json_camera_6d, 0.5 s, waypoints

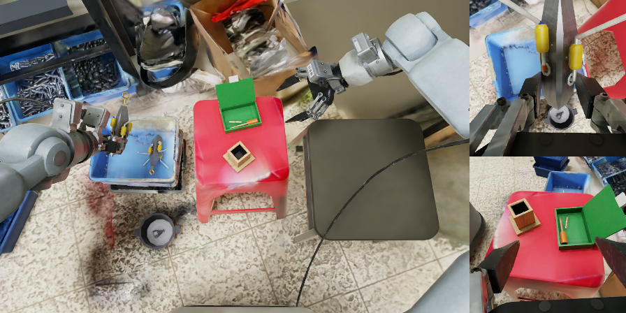R 115 -122 826, -77 35 54, -21 -93 30, 84. L -287 -41 854, 13 -12 98, 97 20 -10, 35. Camera 1285, -1 -31 -95
{"right": {"position": [0.115, -0.122, 0.826], "rotation": [-0.610, -0.119, -0.783, -0.206, -0.931, 0.302], "gripper": 0.084}, "left": {"position": [-0.287, -0.041, 0.854], "rotation": [0.184, -0.973, -0.142, 0.975, 0.199, -0.102], "gripper": 0.035}}

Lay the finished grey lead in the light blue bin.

{"right": {"position": [0.107, -0.141, 0.885], "rotation": [-0.592, -0.129, -0.795, -0.203, -0.931, 0.303], "gripper": 0.085}, "left": {"position": [-0.362, -0.039, 0.953], "rotation": [-0.045, -0.995, -0.094, 0.999, -0.043, -0.018], "gripper": 0.000}}
